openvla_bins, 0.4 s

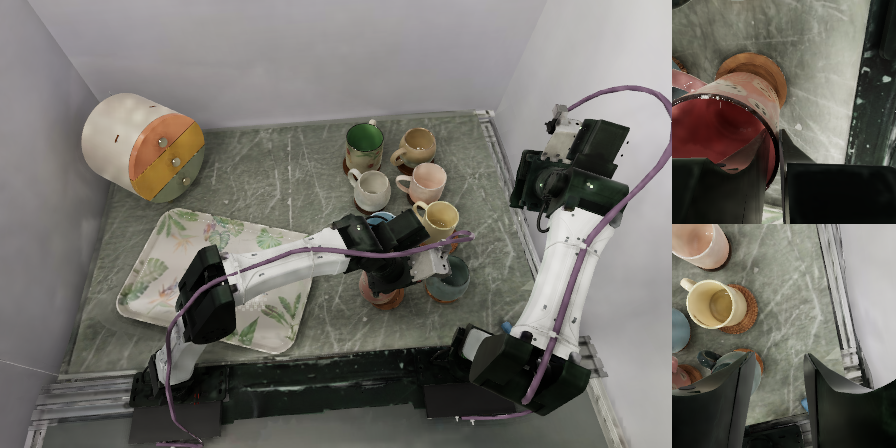R 367 -54 746, 13 -23 96, 99 14 -10, 39. L 115 136 832, 47 43 77, 7 85 -52, 6. Camera 909, -2 -50 -87

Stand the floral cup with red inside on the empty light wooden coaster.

128 128 128 128 128 128 107 128 131 134 128 128 128 0
